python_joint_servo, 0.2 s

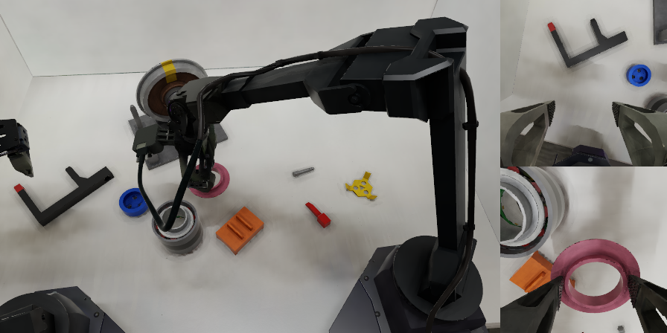R joints 49 26 9 -2 56 -31, 282 33 113, 0 -1 -100, 99 -14 0, 57. L joints 14 -23 42 0 62 1, 248 348 230, 14 4 -99, 21 -98 -1, 67. Camera -119 -3 715, 56 -8 -83, -15 -99 -1
right.servo_j([0.854, 0.456, 0.151, -0.038, 0.979, -0.545])
right.gripper.move(0.057)
left.servo_j([0.241, -0.406, 0.741, -0.007, 1.075, 0.014])
left.gripper.move(0.067)

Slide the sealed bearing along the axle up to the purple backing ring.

right.servo_j([0.943, 0.438, 0.116, -0.028, 1.028, -0.514])
right.gripper.move(0.016)
left.servo_j([0.361, -0.431, 0.692, -0.009, 1.139, 0.011])
left.gripper.move(0.068)
